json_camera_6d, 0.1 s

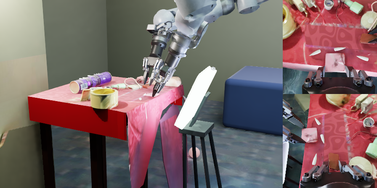R 25 -43 1409, -27 94 -22, -86 -13 49, 24. L 57 -4 1297, -39 83 39, 39 -23 89, 50. Camera 347, 0 -97 -26
{"right": {"position": [0.025, -0.043, 1.409], "rotation": [-0.434, -0.319, -0.842, -0.860, -0.133, 0.493], "gripper": 0.024}, "left": {"position": [0.057, -0.004, 1.297], "rotation": [-0.834, -0.501, 0.229, 0.385, -0.232, 0.893], "gripper": 0.050}}

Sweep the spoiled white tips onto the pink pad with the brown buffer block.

{"right": {"position": [0.042, -0.047, 1.424], "rotation": [-0.429, -0.325, -0.843, -0.863, -0.130, 0.489], "gripper": 0.010}, "left": {"position": [0.090, -0.011, 1.307], "rotation": [-0.812, -0.514, 0.277, 0.440, -0.226, 0.869], "gripper": 0.036}}
